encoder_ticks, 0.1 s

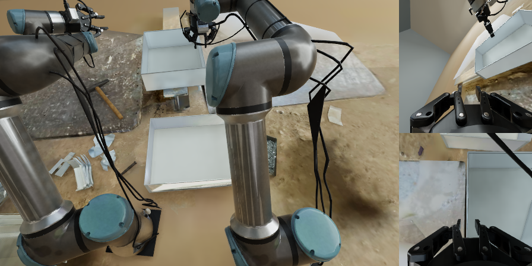R joints 105 -49 52 -105 -91 4, 763 76 230, 21 4 -98, -20 98 0, 42. L joints 113 -53 77 -166 -143 -90, 768 502 324, 74 -55 -38, -58 -25 -78, 41. Camera -111 -8 766, 58 7 -81, 8 -100 -3
3238,1494,2642,850,1014,2089,42,3337,1448,2928,163,421,1025,41

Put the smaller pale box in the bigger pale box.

3238,1494,2656,837,1014,2090,42,3337,1448,2928,163,421,1025,42
